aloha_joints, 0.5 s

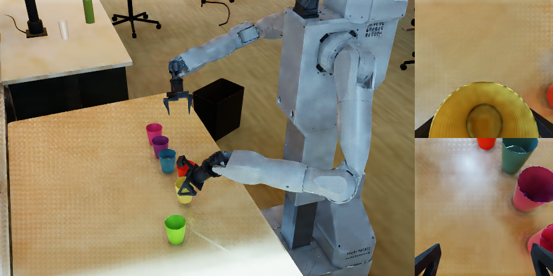R joints -11 -65 26 97 -23 -11 64, 509 -322 157, 12 69 -71, 99 -17 0, 89. L joints 20 39 -44 -100 50 43 -12, 609 113 84, 60 -36 -71, -51 -86 1, 75. Torso joints -277. Base. Head 0 55. Camera 948 1523 1306, -25 -79 -56, -95 30 0
[0.354, 0.689, -0.763, -1.740, 0.878, 0.743, -0.202, 0.83, -0.198, -1.136, 0.461, 1.686, -0.403, -0.198, 1.109, 0.99, -0.277, 0.000, 0.000, 0.000, -0.001, 0.967]

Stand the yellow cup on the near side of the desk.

[0.368, 0.694, -0.803, -1.696, 0.877, 0.688, -0.203, 1.00, -0.198, -1.136, 0.461, 1.686, -0.403, -0.198, 1.109, 1.00, -0.277, 0.000, 0.000, 0.000, 0.000, 0.968]
